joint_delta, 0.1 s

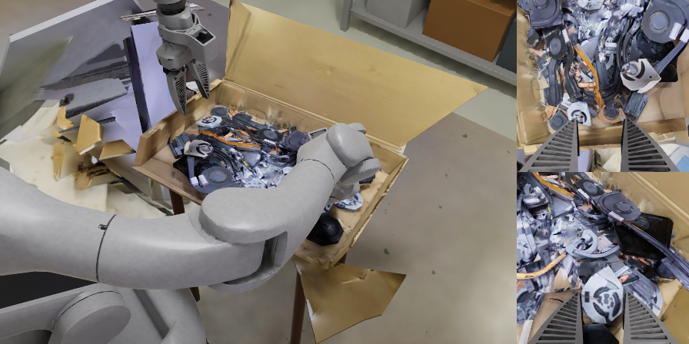R joints 34 -45 -107 -77 42 -29 44, 608 -172 61, 15 33 -93, 96 -26 7, 61. L joints -30 51 90 -102 -24 63 -61, 514 179 122, 1 -15 -99, -97 -26 3, 63. Camera 89 -711 1124, 34 50 -79, 83 -56 0

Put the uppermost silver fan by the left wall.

R500504501502501499501492 L475585486327480552501501
